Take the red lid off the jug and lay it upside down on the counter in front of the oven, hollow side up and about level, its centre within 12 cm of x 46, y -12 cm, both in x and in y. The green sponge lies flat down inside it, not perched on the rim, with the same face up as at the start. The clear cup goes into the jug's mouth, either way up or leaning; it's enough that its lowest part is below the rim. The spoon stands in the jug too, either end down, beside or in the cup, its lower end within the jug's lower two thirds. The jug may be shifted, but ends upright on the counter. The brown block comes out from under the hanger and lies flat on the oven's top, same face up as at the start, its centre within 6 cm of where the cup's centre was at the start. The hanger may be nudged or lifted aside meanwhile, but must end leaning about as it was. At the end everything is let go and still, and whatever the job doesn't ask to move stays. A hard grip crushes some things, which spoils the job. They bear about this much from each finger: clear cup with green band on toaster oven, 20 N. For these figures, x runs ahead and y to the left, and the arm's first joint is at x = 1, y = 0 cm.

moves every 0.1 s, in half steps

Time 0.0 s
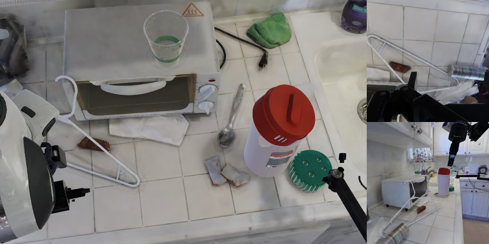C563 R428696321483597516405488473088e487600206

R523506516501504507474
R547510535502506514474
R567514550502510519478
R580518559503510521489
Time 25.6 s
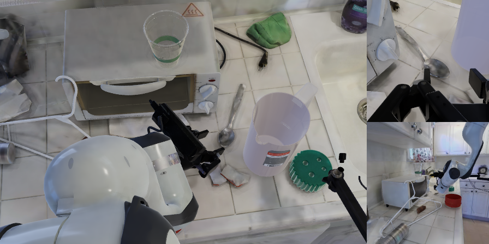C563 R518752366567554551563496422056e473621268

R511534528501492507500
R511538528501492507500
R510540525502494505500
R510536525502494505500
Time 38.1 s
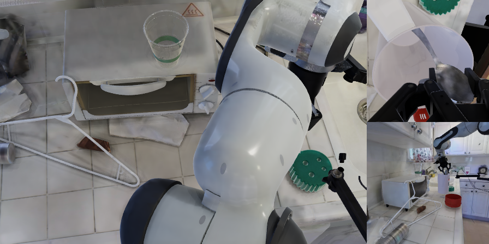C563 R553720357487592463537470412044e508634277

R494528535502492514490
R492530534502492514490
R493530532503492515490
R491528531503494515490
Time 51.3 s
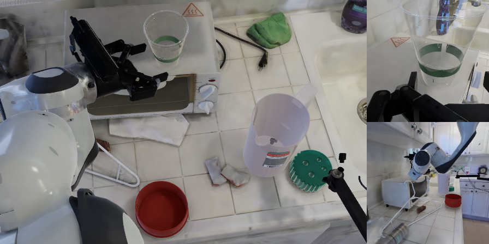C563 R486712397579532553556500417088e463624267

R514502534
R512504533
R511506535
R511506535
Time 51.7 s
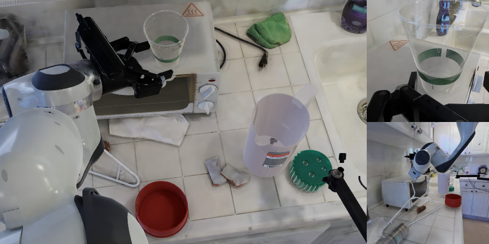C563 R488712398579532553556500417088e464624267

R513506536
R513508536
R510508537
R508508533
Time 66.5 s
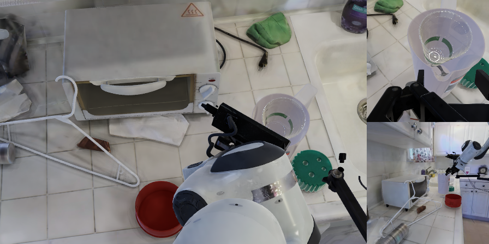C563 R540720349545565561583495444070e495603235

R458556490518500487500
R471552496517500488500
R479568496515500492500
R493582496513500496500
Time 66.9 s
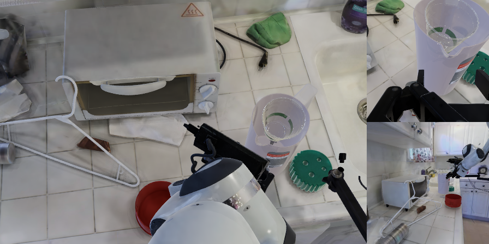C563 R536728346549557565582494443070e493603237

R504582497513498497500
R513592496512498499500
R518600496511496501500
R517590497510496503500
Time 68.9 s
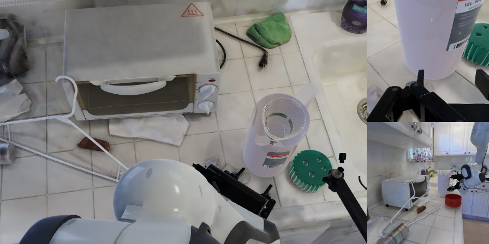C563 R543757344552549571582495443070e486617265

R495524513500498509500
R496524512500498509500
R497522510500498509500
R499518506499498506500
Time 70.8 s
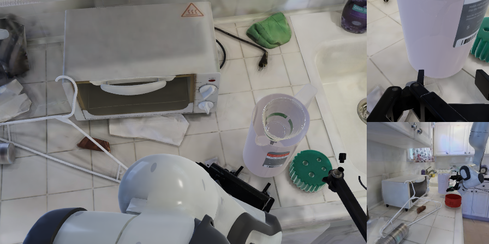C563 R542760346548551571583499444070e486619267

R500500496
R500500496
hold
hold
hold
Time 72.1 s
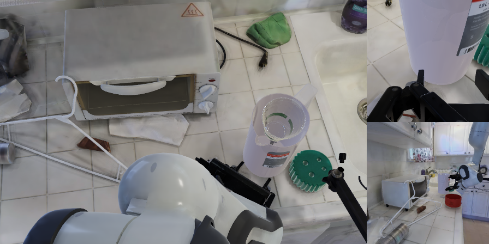C563 R543758349548550572583500445070e486619267

R518512552
R521518556
R522522558
R519526546e514532534
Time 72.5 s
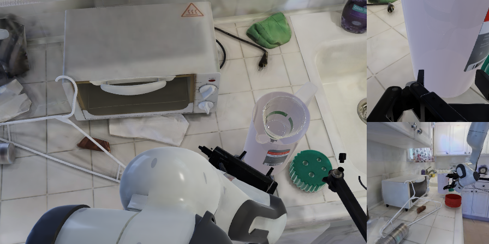C563 R545756356548549572583500445070e487620268

R518528545e517532533
R514528543
R512526542
R507526535
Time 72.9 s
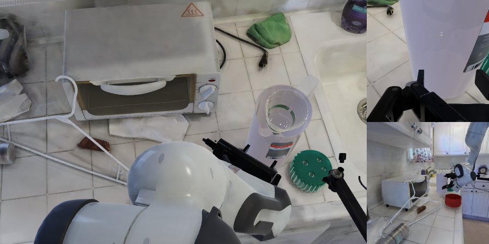C563 R547756360548549572583499445070e488622270

R503528533
R502528530
R504528531
R505528534e519526525
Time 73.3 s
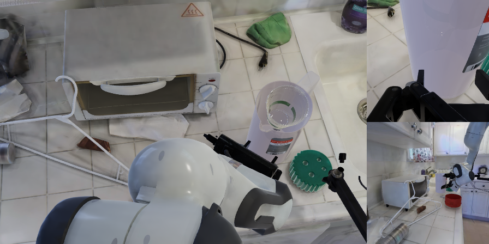C563 R547756362548549572584499445070e489623271

R505528534e521526524
R504528527
R505526521
R501526516
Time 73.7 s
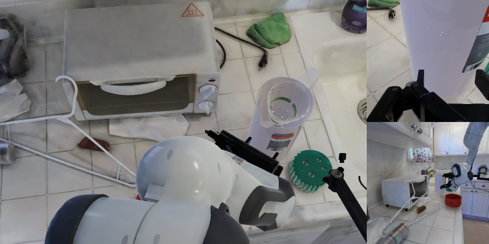C563 R548756365548549573584499446070e491624272

R500528513
R498528513
R498528513
R499524511
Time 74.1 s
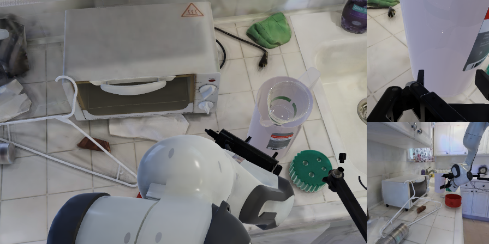C563 R548758365548550572583499445070e491625273

R500520509
R502512505
R502504501
hold
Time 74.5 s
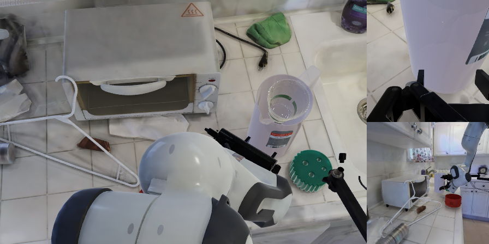C563 R548760367549551571583499444070e491627275

R499494497
R499492497
R499492497
R499492497
R499492497
R499492497
R499492497
R499494497
R500494496
R500496496
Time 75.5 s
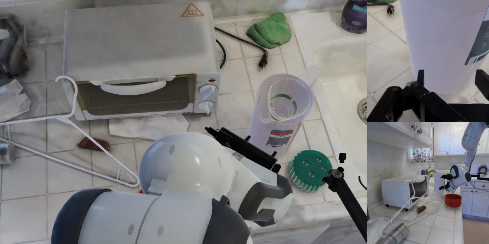C563 R548760367549551571583499444070e491626275

R500498496
R500500496
R500500496
R500502496
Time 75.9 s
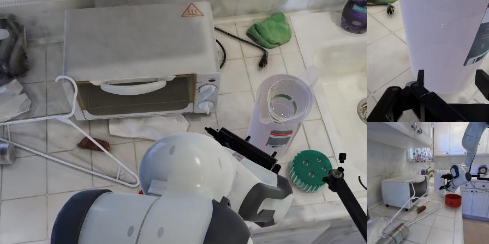C563 R548759366549551571583499444070e491626274

hold
hold
hold
hold
hold
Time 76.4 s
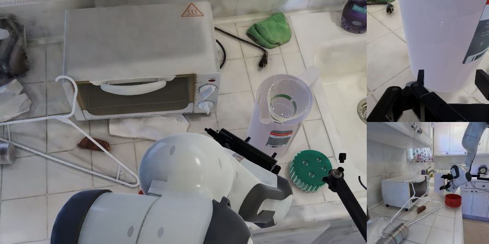C563 R548760366549551571583499444070e491626274

R503488477503502495517
R503480450505504494517
R521480428508506488514
R534482416510508485505
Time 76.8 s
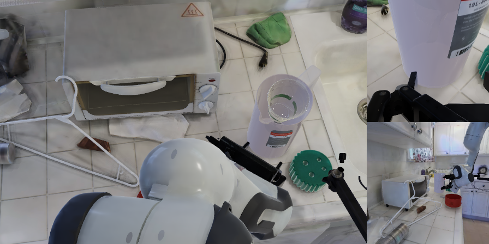C563 R550759360552547571582497443088e491624272

R529484434509508487500
R539484441510510489500
R548482446512514490500
R544482457511514492500
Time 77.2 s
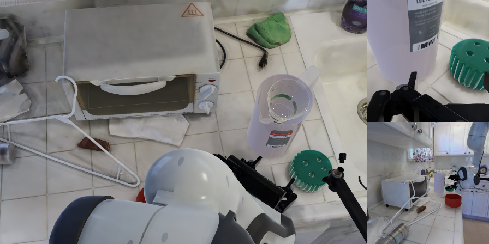C563 R557757350559541570578495438088e492622271

R554482465512516495500
R557482475513516497500
R560482483513516500500
R546488490513514502500
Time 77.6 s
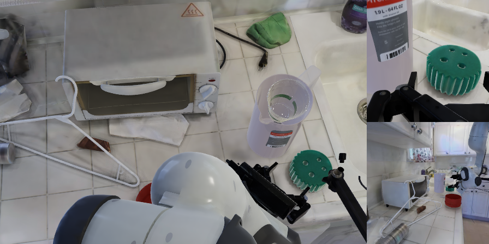C563 R565754346565536567573495432088e493622270

R538496504510510503500
R532502516508506502500
R528506523507504504500
R531510527507502504500
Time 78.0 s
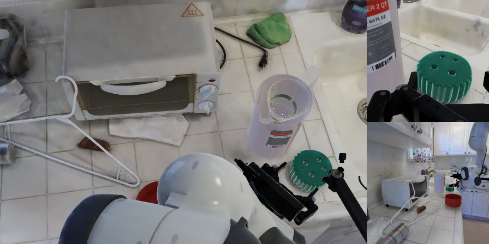C563 R569753345567534565571496429088e494622270

R528514528505502503500
R527520527
R524522528
R524522528
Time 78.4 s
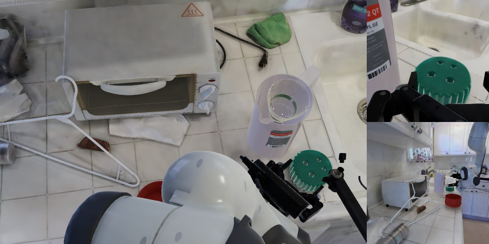C563 R573752347568533565570496428088e495623271

R520522526502500505500
R516522522502500505500
R511522519502500505500
R507520517502500505500
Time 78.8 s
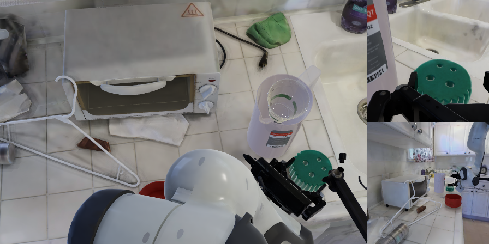C563 R574753348569532565569496428088e496624272

R505520516501500507500
R505520516501500507500
R506518514
R504514509
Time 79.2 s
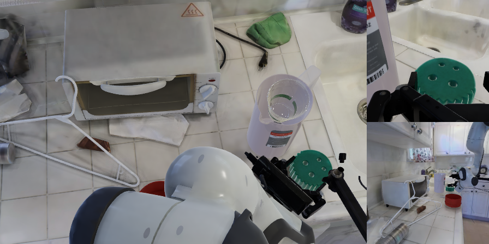C563 R575754349568534565569498428088e496626274

R502508505
R499504502
hold
R497496501
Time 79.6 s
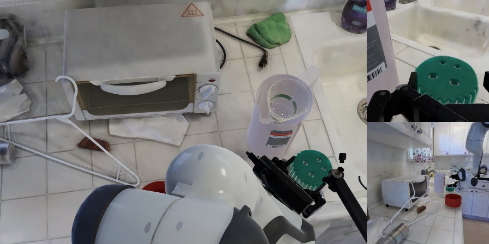C563 R575756350568534565569499428088e496627275

R498494499
R498494499
R498494499
R498494499
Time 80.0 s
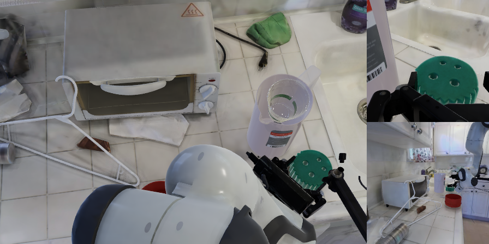C563 R575756350568534565570499428088e496627275

R496494498
R498494499
R496496498
R496496498
R496496498
R497498496
R497498496
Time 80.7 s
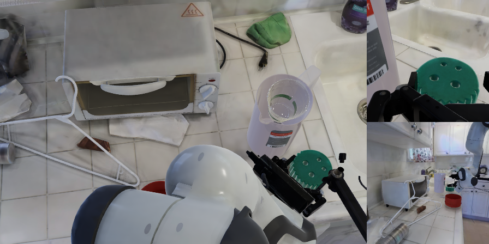C563 R575755350568534565570499428088e496627274

R497500496
R497500496
hold
hold
hold
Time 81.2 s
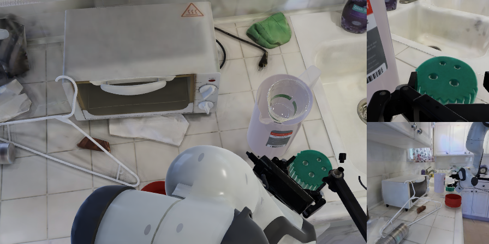C563 R575755350568535565569499428088e496626274

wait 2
R501512503
R503526504
R503526504
R507534508
R510538512
R514538516
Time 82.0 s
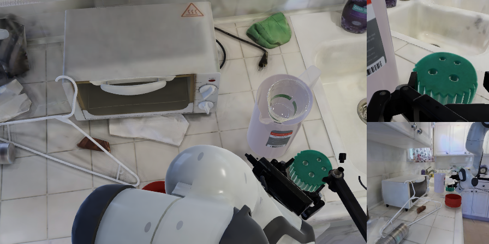C563 R574757349568535565570498428088e496627275

R513534518
R515534519
R517534520e497542532
R520534519e496542534
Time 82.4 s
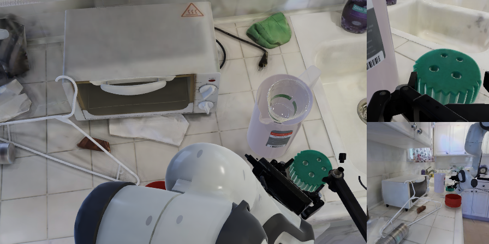C563 R575760350567535565570498429088e496630277

R520536519
R518532518
R517526515
R513520514
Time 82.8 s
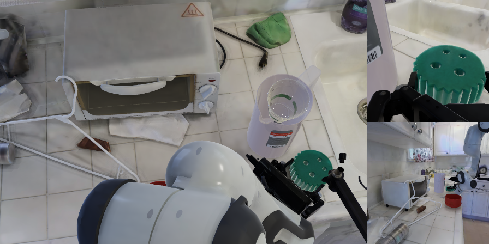C563 R576762351567535565570498429088e496632279

R514516512504502497473
R512514511504502497473
R512514511504502497476
R510516507503502499482
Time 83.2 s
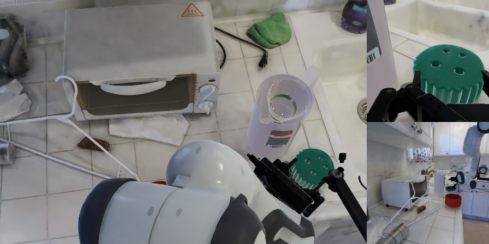C563 R577762352567534565570498429079e496633280

R506514505503502499482
R504512502500502500482
R501510498
R499508497
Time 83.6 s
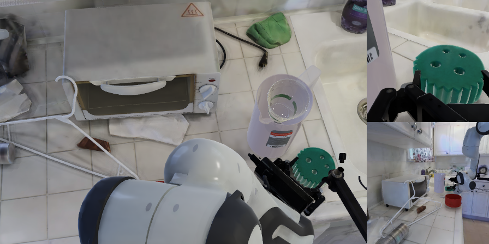C563 R577763353568533565570499428079e495635281

R497508496
R498508495
R498508495
R498508495
R498508495
R498508495
R498508495
R498508495
R498508495
R498508495
R488482485
R475456474
R445432450499506506490
R416412423498510508490
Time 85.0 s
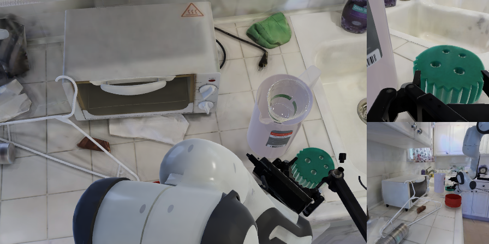C563 R575761351569533565569499428079e493632279

R399410413500512509490
R391418409498512508490
R396430409496512507490
R424444425495508504490
